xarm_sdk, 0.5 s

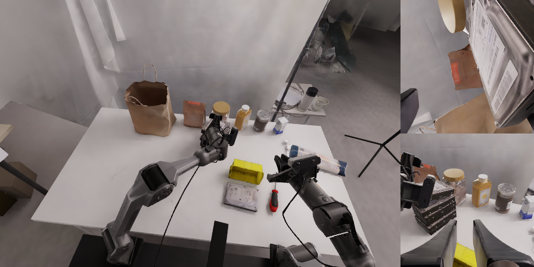R 250 -230 325, 91 27 -31, 29 -96 0, 16. L 485 11 208, 90 17 -41, -44 18 -88, 98. Camera -117 25 871, 64 3 -77, 8 -100 2
right.set_servo_cartesian([250.2, -229.7, 325.1, 180.0, -71.8, 16.8])
right.set_gripper_position(133)
left.set_servo_cartesian([484.9, 11.2, 208.2, -114.9, 13.7, -85.4])
left.set_gripper_position(835)

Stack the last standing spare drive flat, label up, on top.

right.set_servo_cartesian([250.3, -229.8, 325.1, 180.2, -71.8, 16.6])
left.set_servo_cartesian([486.9, 10.1, 188.8, -116.7, 15.0, -86.4])
left.set_gripper_position(837)
